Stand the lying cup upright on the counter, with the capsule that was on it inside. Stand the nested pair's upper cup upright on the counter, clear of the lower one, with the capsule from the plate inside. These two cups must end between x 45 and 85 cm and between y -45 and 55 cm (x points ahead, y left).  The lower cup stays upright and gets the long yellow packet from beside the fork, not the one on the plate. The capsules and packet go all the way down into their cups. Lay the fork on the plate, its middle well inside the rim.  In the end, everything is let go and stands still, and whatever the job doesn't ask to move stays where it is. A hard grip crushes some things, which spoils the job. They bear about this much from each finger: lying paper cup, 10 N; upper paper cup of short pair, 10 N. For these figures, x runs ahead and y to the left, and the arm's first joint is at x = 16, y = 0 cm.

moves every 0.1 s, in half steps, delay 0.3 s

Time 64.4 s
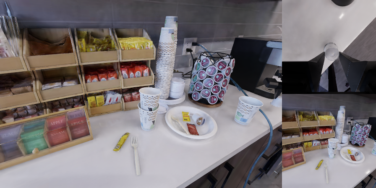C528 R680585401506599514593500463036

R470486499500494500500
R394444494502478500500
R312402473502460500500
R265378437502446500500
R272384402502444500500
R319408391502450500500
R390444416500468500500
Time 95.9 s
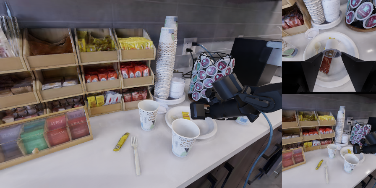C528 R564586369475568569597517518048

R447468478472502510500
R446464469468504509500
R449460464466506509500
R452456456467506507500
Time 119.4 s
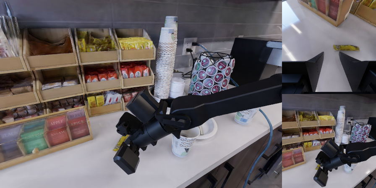C528 R486593329437575522533500594041

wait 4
R494500501
R487502504
R483506507
R478508509
R474506508
R472508510
R474508510
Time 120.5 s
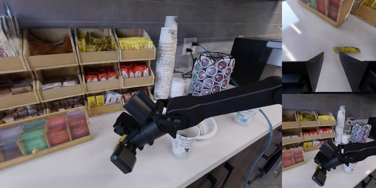C528 R483594330437575522533500594041

R474510510
R474510508
R476510508500498500500
R479514507
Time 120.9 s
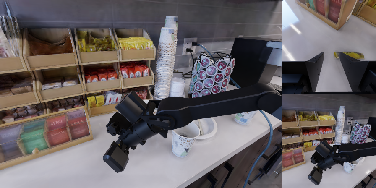C528 R478596332437575522534500594041

R481518505
R487520504
R491520503
R496516501
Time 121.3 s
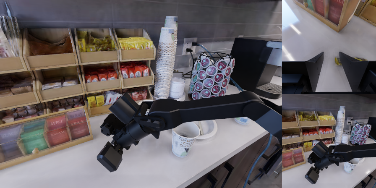C528 R474598334437575522534500594041

R500512500
R506510499
R510508498
R515508494
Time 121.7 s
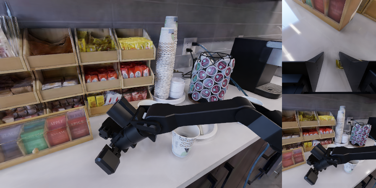C528 R472602334437575522534500594041

R519506493
R520506491
R521506493
R523506493
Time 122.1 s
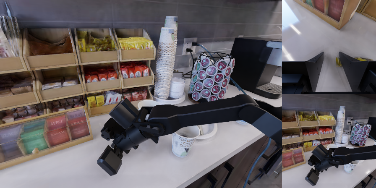C528 R474602334437574522533500594041

R525506494
R527508496
R525504498
R518502501
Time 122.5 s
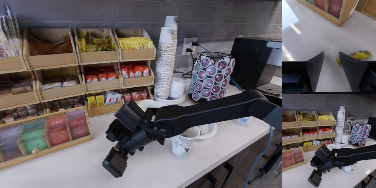C528 R478602332437574522533500594041

R512498498
R506490501500502500500
R502486500500506500500
R503484507498514498500
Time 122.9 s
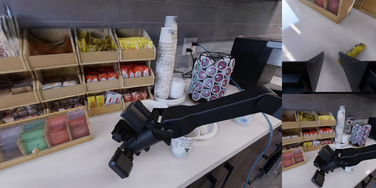C528 R482602332437574522533500594041

R504482511496522497500
R508484515496526497500
R510492516496526497500
R508494513496522499500
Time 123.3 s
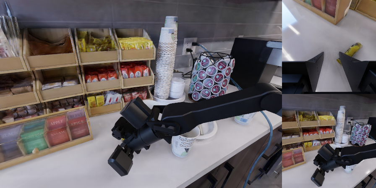C528 R483599333439575526539500592041

R505496509498514500500
R505496507498512498500
R507494509498514498500
R507494509498516498500
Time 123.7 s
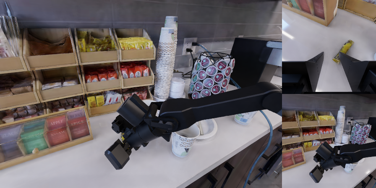C528 R484597335445576534554502584041

R507494509498516500500
R507498507498514500500
R505498507498512500500
R505498507498512498500
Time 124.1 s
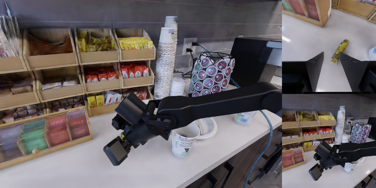C528 R485596337449577539562501579041

R505498507498512498500
R507496509498512498500
R505496507498512500500
R505496507498510500500
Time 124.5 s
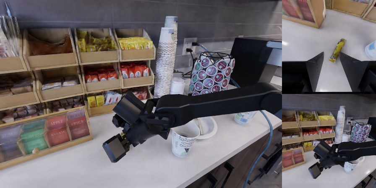C528 R486595339453578542569502573041

R505498507498510500500
R505498507498512498500
R505496507498512498500
R505496505498510500500
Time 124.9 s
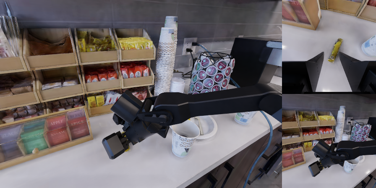C528 R487594340457578545574502567041

R503498505
hold
hold
hold
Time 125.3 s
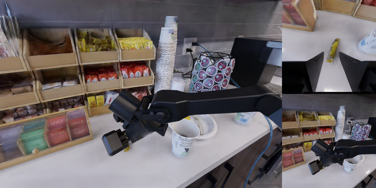C528 R488593341461579547579502562041

R500506502
R498514502500500498500
R499524504499502496500
R499526504
R499526504499500496500
R499528504
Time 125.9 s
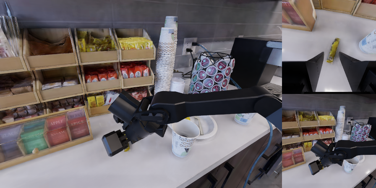C528 R488595341462580547579502561041

R500524500
R500520500
R500516500
R500510500
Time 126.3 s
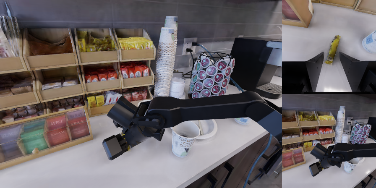C528 R488600342464581547580500561041

R500506500500500498495
R500506500500500498495
R498504500500500500492
R498504498498500500492
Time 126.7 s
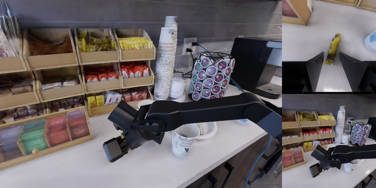C528 R488602342464581547580500560039

R502504500498500500495
R500504498500498500493
R502504500500500498492
R502502500500500498492
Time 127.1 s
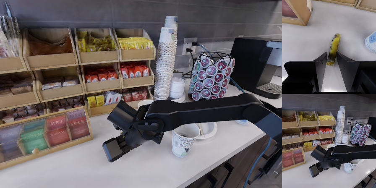C528 R488602342464580547580500560024

R500500500500500500492
R502502500500500500495
R500502498500500500495
R500496500500500500506
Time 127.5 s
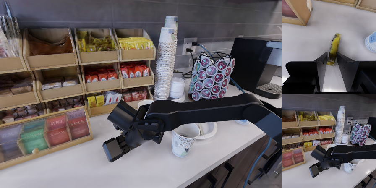C528 R488602342464580547580500560021

R500490500
R500482500
R500476500
R498470500501500504500
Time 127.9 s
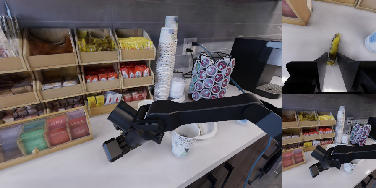C528 R488602342464581547580500560020

R498466500
R498466500501500506500
R498466502503500507500
R498472502
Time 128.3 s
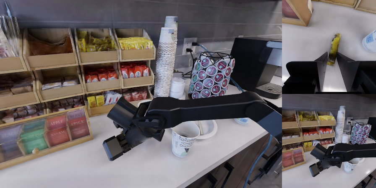C528 R488599342465581547580500561020

R498476502
R498482500
R498490500
R498492502
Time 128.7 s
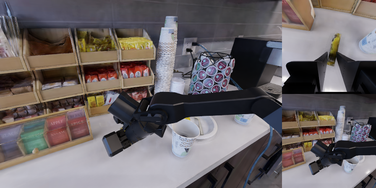C528 R488595342463580547580501561020

R498490502
R498492502
R500494502
R500492502
